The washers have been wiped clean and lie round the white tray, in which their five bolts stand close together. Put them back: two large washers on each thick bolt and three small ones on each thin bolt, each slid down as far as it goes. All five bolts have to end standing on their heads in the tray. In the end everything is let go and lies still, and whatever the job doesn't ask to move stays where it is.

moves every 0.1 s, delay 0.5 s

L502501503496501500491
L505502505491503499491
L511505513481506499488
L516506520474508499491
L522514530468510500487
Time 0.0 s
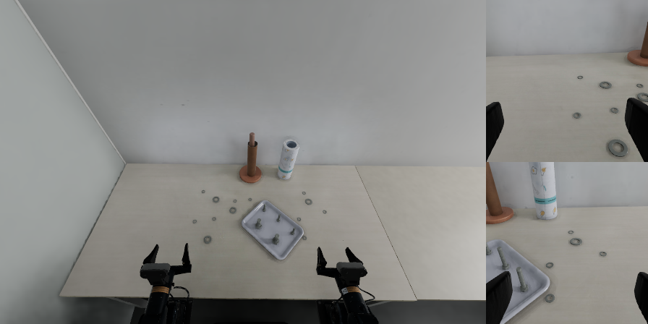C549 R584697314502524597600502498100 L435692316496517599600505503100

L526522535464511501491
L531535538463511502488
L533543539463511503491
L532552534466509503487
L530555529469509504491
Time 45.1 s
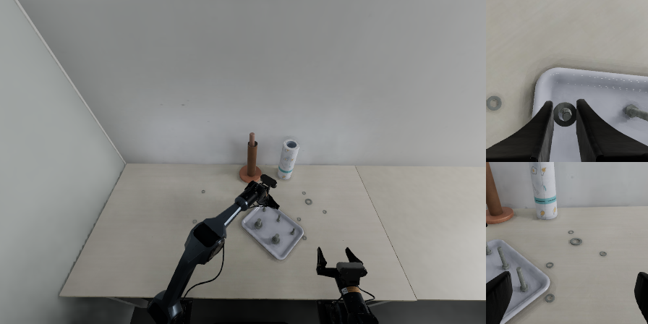C549 R584697314502524597600502498100 L529720378526590535579501439018

L501500501
L501499502
L501499501
hold
hold
hold
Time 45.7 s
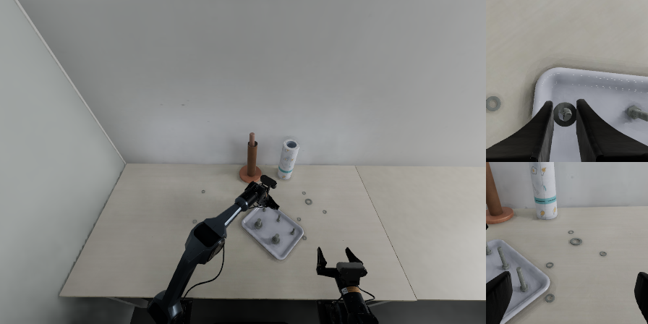C549 R584697314502524597600502498100 L529721378526590535579501439018

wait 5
L501501498
L501503496
L500504495
L499506494
L499502495
L500499497
L500497497
L500497497
L500497497
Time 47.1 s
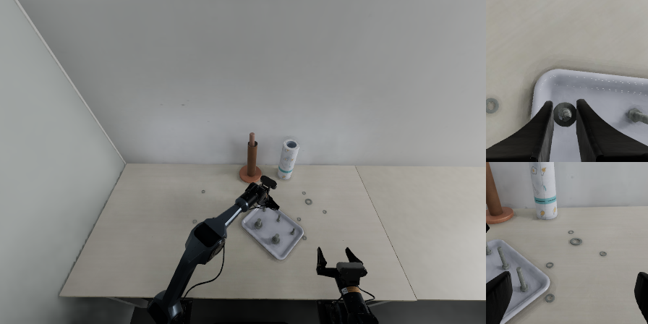C549 R584697314502524597600502498100 L529722378526590536580501440018

L499497497
L500497498
L500498499
hold
hold
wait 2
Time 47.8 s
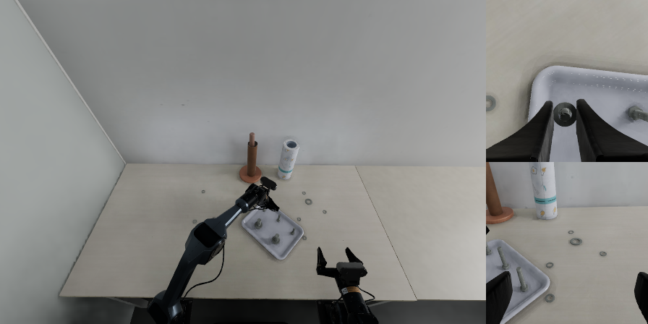C549 R584697314502524597600502498100 L529723377526590536580501440018

hold
L498500498
L497501497
L498502497
L499502499
L500503500
L500504500
L500504500
L500504500
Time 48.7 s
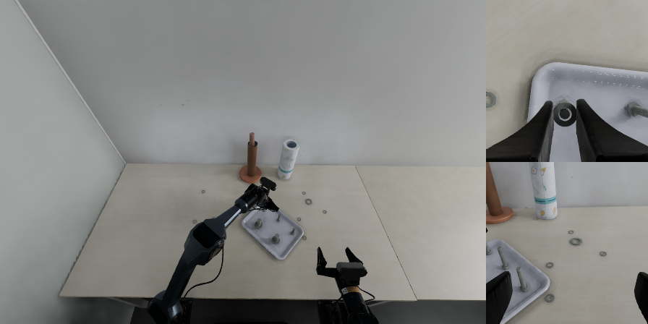C549 R584697314502524597600502498100 L528723376526590535580501439018

L500504500
L500504501
L500505501
L500506500
L500508500
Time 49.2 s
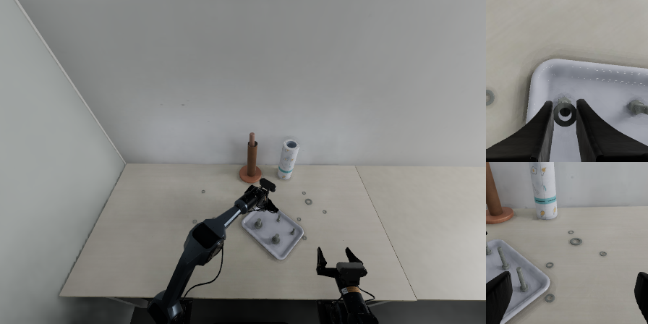C549 R584697314502524597600502498100 L528724376526590535580501439018

L500509500
L499512500
L499515499
L499514499
L500515500
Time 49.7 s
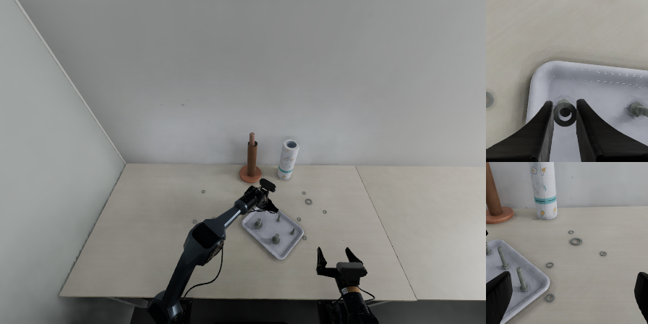C549 R584697314502524597600502498100 L528724376527589536580501439018

L500516500
L500515500
L500516499
L499516500
L500514500
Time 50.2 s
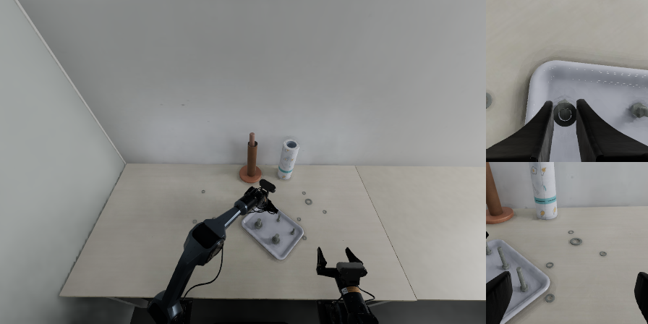C549 R584697314502524597600502498100 L528726376527589537580501439018

L500515500
L499516500
L499515499
L499513499
L499511500
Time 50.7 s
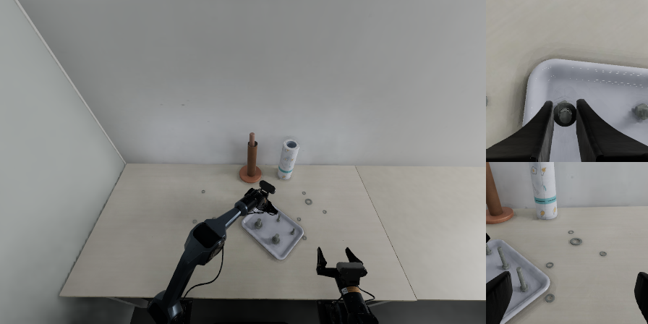C549 R584697314502524597600502498100 L528728376527589537580501439018

L500509500
L500509500
L500507500
L500503500
hold
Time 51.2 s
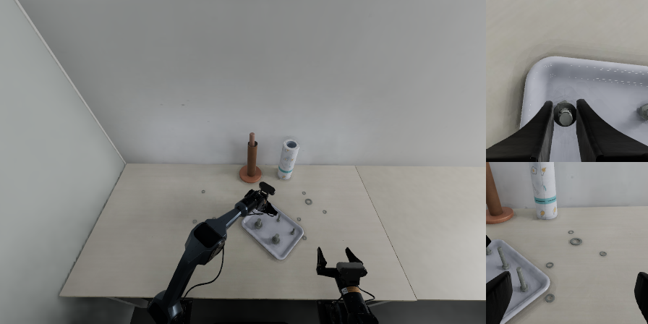C549 R584697314502524597600502498100 L528730376527589537580501439018

hold
hold
L500499501500501500514
L500499500500501500514
L500489500500501500508
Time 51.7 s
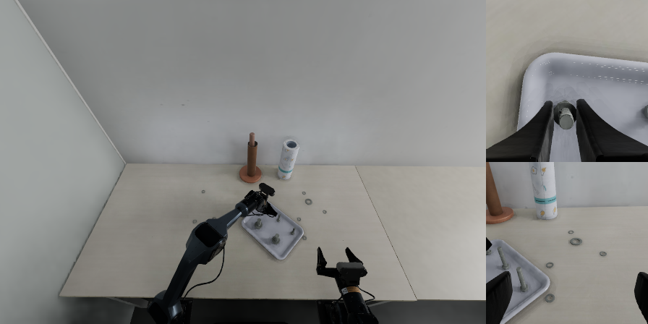C549 R584697314502524597600502498100 L528733376526590536580501440018

L500480500
L492459500500499500500
L484439499
L462437501501495500500
L442445503500492500500
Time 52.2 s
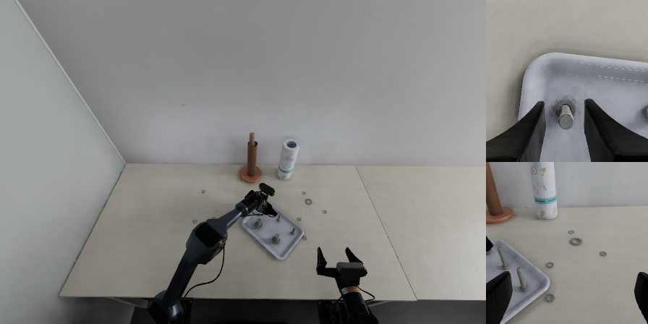C549 R584697314502524597600502498100 L528733376526590536580501439031

L425470501498488500500
L416492497496487502500
L417509491496487501500
L421516488497487500500
L427523484499487499500
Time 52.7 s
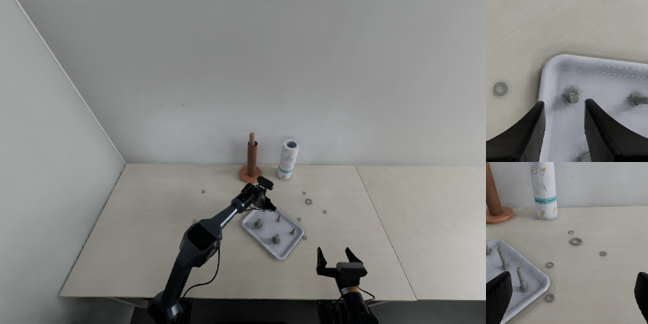C549 R584697314502524597600502498100 L522717376525590537581502441032

L431527481499487499500
L443531480500489499500
L452533481500490499500
L466530485501493499500
L477528489501495499500
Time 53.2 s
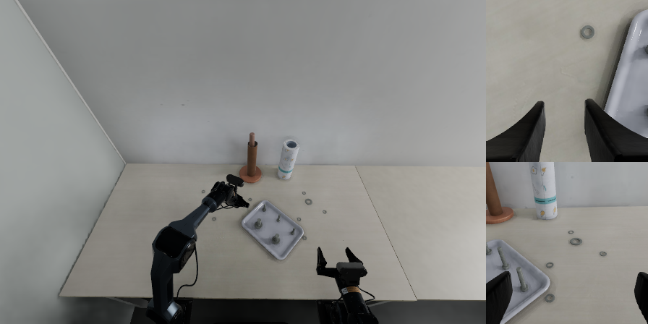C549 R584697314502524597600502498100 L489716374516592536590502457032

L487520495501497499500
L493515498
L496511498
L497508497
L497505497
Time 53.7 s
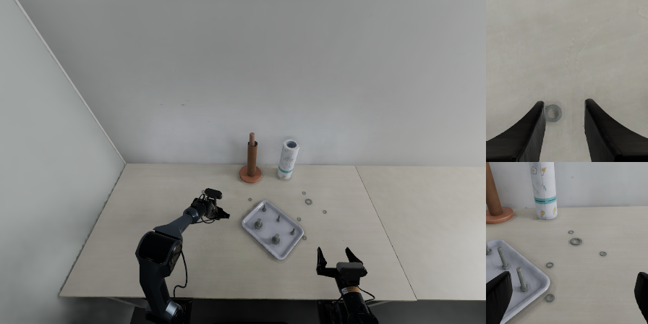C549 R584697314502524597600502498100 L467730366510593537596501470032

L497504497
L497504497
L498504497
L498503498
L499502499
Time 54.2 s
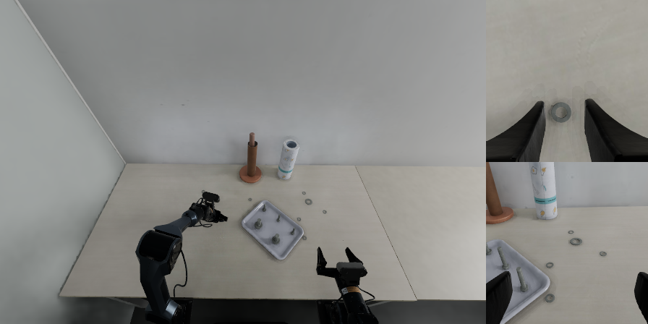C549 R584697314502524597600502498100 L465734365510592539596501472032

hold
hold
hold
hold
L499505500
